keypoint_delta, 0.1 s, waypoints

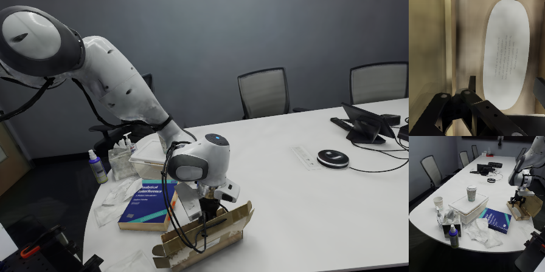R -62 604 478, -20 98 -7, -42 -2 91, 70. Camera 644, -5 46 89, 99 11 0

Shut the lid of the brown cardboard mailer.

R483410486513502507518504500
